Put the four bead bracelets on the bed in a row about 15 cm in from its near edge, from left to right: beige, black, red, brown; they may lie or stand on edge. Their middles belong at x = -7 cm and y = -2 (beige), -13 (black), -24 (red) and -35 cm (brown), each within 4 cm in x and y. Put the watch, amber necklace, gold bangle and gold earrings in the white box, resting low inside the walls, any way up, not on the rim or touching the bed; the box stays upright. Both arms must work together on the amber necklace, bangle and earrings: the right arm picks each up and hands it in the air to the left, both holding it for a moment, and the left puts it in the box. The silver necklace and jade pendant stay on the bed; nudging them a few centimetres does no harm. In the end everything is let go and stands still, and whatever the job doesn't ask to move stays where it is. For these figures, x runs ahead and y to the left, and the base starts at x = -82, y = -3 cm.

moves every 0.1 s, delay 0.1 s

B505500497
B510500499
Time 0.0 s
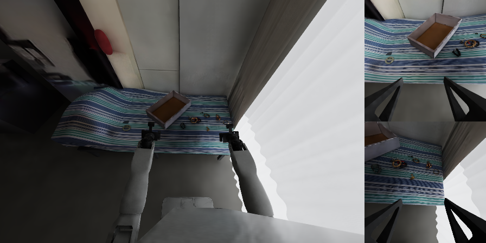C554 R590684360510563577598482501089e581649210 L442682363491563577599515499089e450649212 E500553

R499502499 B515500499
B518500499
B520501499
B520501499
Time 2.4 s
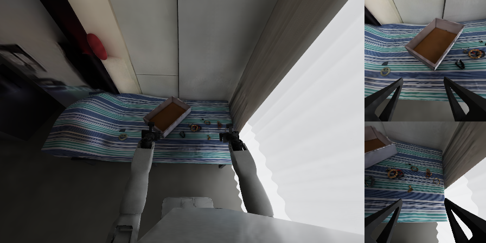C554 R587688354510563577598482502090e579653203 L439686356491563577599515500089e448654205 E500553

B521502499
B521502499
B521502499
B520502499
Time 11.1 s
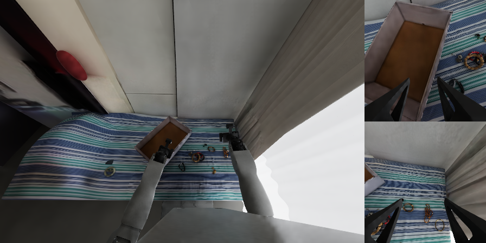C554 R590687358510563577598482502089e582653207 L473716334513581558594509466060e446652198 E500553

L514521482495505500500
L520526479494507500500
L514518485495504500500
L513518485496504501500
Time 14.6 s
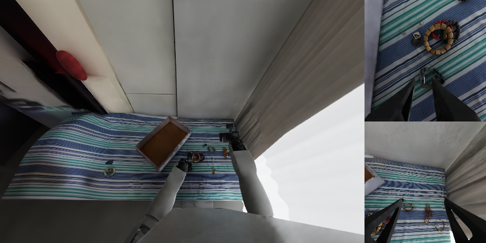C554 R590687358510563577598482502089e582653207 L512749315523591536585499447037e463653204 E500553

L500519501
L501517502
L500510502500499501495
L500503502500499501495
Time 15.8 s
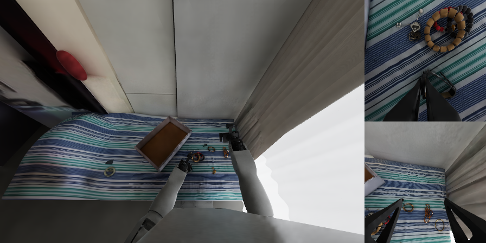C554 R590687358510563577598482502089e582653207 L512757315522591536585500448009e466653208 E500553

L500500500500500500495
L500500500500500500495
L500500500500500500495
R503504498499501501500 L500491500500500500505
R506509496497501501500 L500481500
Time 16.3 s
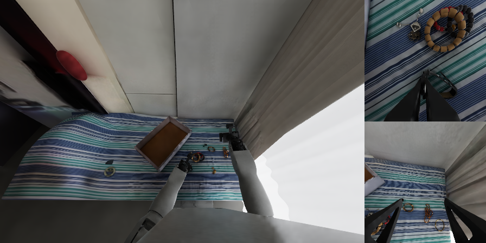C554 R590687358510563577598482502089e582653207 L512757315521591536585500448008e465653207 E500553

R510515493496502501500 L497469503
R510520491495502502500 L494465502
R509518491495502502500 L490471501
R510519490494503502500 L483475504
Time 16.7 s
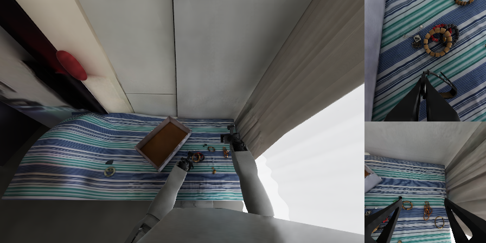C554 R594692356511566574599484500089e582653207 L513744317522591536585500448008e463653204 E500553

R511521490494503503500 L477476508
R513523489494503503500 L470474511
R508517492495502502500 L477483509
R508517491495502502500 L477484509
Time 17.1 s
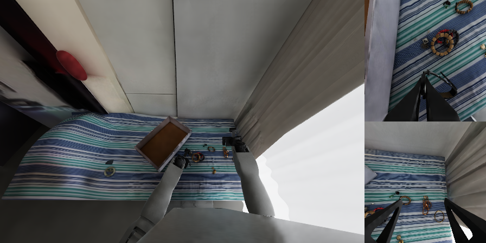C554 R599700352512572569599487497089e582653207 L505735319522591536585500448008e457653203 E500553

R510520491494502503500 L476482509
R514524489493503503500 L472476513
R510516493496502502500 L476483512
R508515493496502502495 L472487514
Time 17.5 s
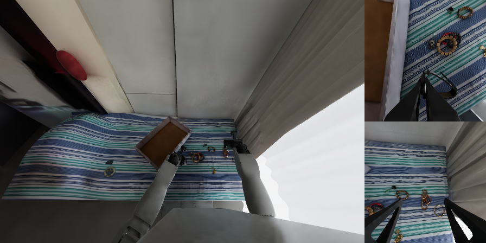C554 R603708348512577562599489495089e582653207 L497728323523591536585499448008e450653204 E500553

R510519491495503502495 L471488514
R514524489493504503500 L467486515
R510516492495502502500 L473488513
R509514494496502502500 L470492514e487498506
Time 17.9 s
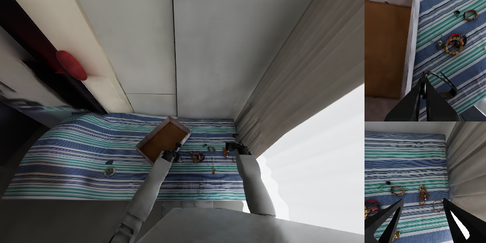C554 R607715344512582557599491491084e583653208 L487724327523591535585499448008e443652207 E500553

R509517494495502503500 L470495514e487498508
R514523490493503503500 L467496516
R511515493495502501500 L475496513
R511514494496502501500 L468497515
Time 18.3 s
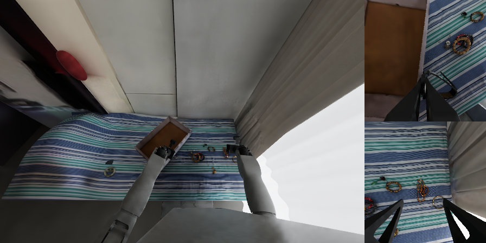C554 R611722341511586550599494489084e583652209 L478722332523591535585499448008e438651210 E500553

R512517493495503502500 L468499515
R515522491494503503500e511498509 L465500517
R512514494495502502500e511498506 L471499513
R514513494495502501500 L470501514
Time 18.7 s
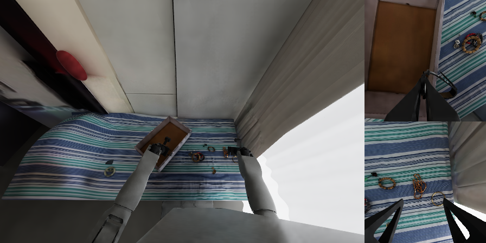C554 R614730337509589544599497486084e585652211 L466722337522591535585499448008e432649214 E500553

R515516493495503501500 L470504515
R515521492494504502500 L464506517
R511515493495502502500 L473502513
R511514494496502502500 L475511512
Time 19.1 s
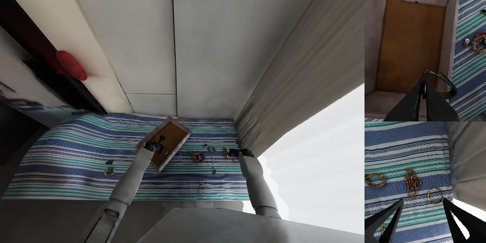C554 R619737334509592537598497482084e587652214 L456724342522591535585499448008e428648219 E500553

R513515494496503502500 L481523510
R514518493494503502500 L481530508
R510512496496502502500e511497508 L489519505
R508507499498501501500e511497506 L497515503
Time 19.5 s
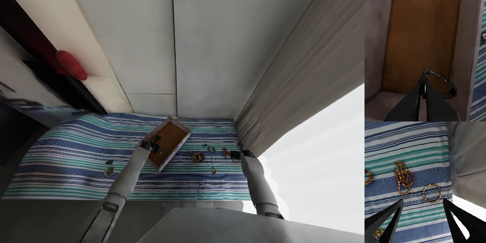C554 R623744330506595530598500479084e589651217 L445733346521591535586501448008e427646224 E500553

R510506498498501500500 L502516503
R509507497497502500500 L502519501
R507506498 L501517499
R505504500499501500500 L500512501
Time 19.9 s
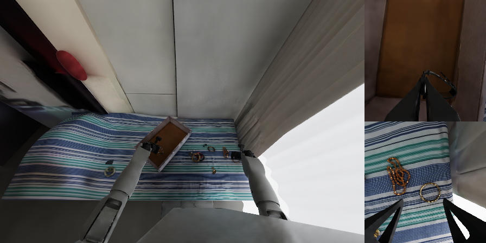C554 R625746329507596528597500478084e591651219 L446738346522591535585500448008e428647226 E500553

R504503500 L500507503
R504502500499500501500 L500506503
R504502500e509498503 L500506502
R505502500499501500500 L500507501
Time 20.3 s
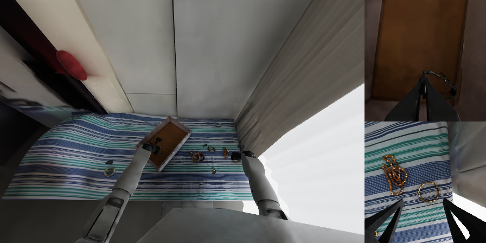C554 R626748328506596526597500477084e592650220 L446742346522591536585500448008e430647228 E500553

R506502500 L500508500
R506502500499501500500 L501507501
R502501501 L501503501
R502500501
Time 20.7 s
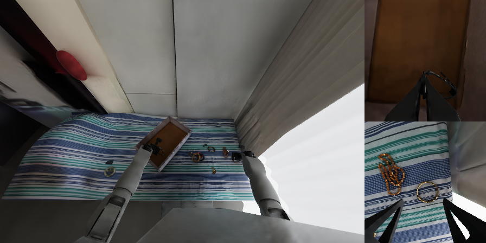C554 R627749328506597525597500476084e593650221 L446745346522591535585500448008e431647229 E500553

R502499502
R502499501
R501499502
hold
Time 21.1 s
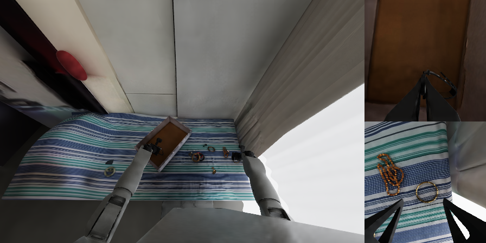C554 R627749328506597525597500476084e594650221 L446745346522591535585500448008e431647229 E500553

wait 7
R503506500 L500506500
R505513499 L500510501
R506518500 L500516500
R505519500 L502519499
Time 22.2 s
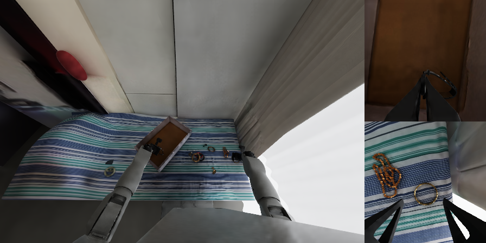C554 R629753328506597525597501476084e594650223 L446747347521591536585501448008e432647230 E500553

R502516501 L502516499
R500513502 L502512500
R500508501 L501508500
R500505501 L501505501
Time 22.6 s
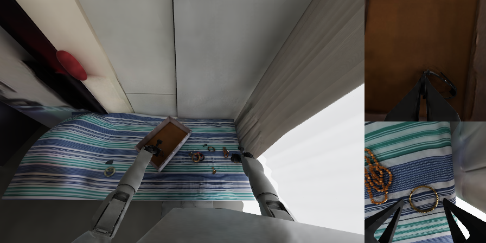C554 R630759328506597525597500476084e594649227 L446752346522591536585500448008e434647233 E500553

R499504501 L501506500
R500504500 L501507499
R499502501500500500495 L501504499500500500521
R499501501500500500495 L502501500500500500521
